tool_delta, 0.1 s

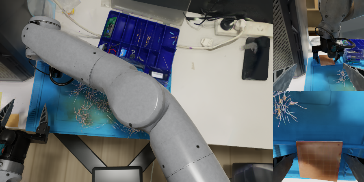R -185 845 330, 1 99 17, -100 0 4, 82. L -245 711 147, 11 25 96, 99 1 -12, 83. Camera 858, 6 96 26, 100 -6 0

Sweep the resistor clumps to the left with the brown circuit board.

R499498498500500500500 L500500500
